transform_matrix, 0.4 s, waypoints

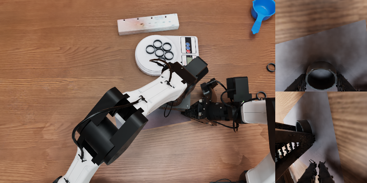R 256 -98 15, 14 83 -54, -8 -53 -84, 0. L 280 -57 19, 1 -1 -100, -11 -99 1, 30. Camera 21 46 901, 33 1 -94, -2 -100 -1
right matrix: 0.987 -0.081 0.140 0.256 -0.162 -0.530 0.832 -0.098 0.007 -0.844 -0.536 0.015; gripper: 0.000
left matrix: 0.993 -0.114 0.014 0.280 -0.114 -0.993 -0.008 -0.057 0.015 0.006 -1.000 0.019; gripper: 0.030

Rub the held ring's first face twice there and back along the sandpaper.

right matrix: 0.982 -0.125 0.142 0.248 -0.189 -0.595 0.781 -0.115 -0.014 -0.794 -0.608 -0.009
left matrix: 0.993 -0.114 -0.008 0.281 -0.113 -0.992 0.052 -0.046 -0.014 -0.050 -0.999 0.019; gripper: 0.000
